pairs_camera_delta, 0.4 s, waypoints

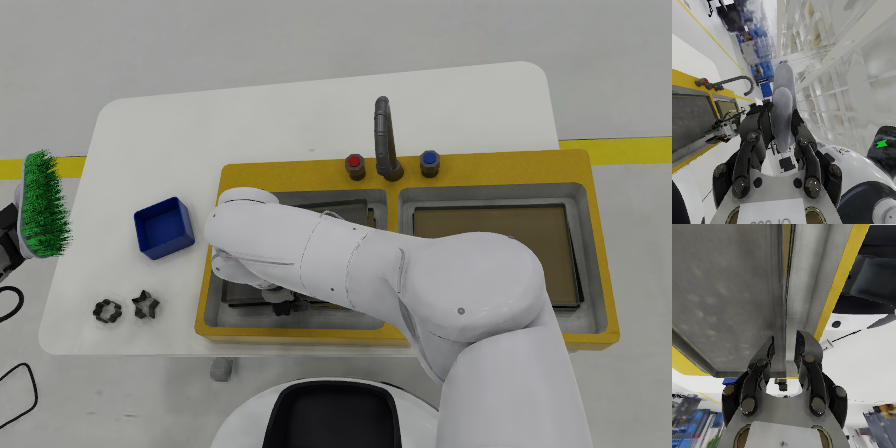R -69 118 836, 17 42 89, 1 91 -42, 28. L -384 -9 624, 73 -67 -12, -28 -12 -95, 22. Camera 867, -17 -42 -89

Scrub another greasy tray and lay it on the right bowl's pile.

R: position x=+0 y=+5 z=+9 rotation rx=-0.1 ry=+0.0 rz=+0.0 grip=-28 | L: position x=+0 y=+0 z=+0 grip=-22
